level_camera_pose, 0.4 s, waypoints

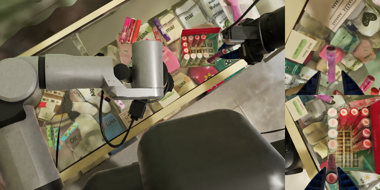R 237 848 288, -52 85 -4, -8 -1 100, 16. L 30 894 215, 6 98 16, -94 0 34, 31. Camera 950, 0 98 19, 100 0 0
R559712322448585496492499600016 L508724304506598516406500534031

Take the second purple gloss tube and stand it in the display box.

R559713321448586497492499600000 L508724304506598517406500534032
